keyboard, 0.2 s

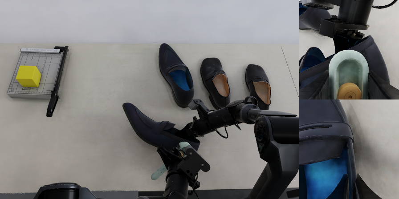R 138 812 288, -79 60 -14, 50 75 43, 6. L 128 735 201, 25 62 75, 69 42 -58, 42. Camera 859, 3 88 47, 100 -4 0

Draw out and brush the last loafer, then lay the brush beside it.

R> x6 L> d12 f14 s2 i1 e1 j1 x42
